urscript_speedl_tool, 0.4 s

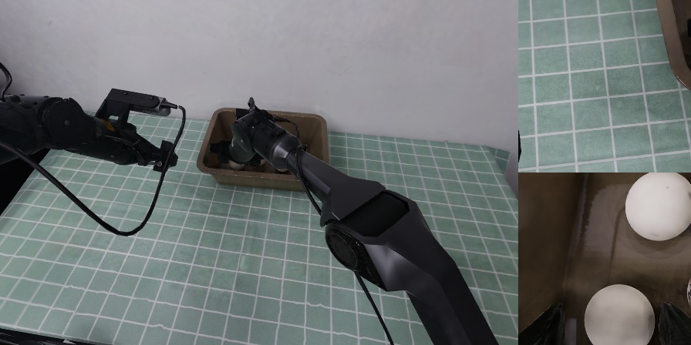R -57 514 452, -22 88 43, 97 22 5, 50. L -217 390 354, 14 84 52, 96 0 -26, 100. Camera 558, 0 78 62, 100 0 0

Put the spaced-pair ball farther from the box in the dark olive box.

speedl(in_tool([-0.001, 0.000, -0.002, 0.01, -0.01, 0.00]), a=5) # right
rq_move(128) # right
speedl(in_tool([0.000, 0.000, 0.000, 0.00, 0.00, 0.00]), a=5) # left
rq_move(0) # left
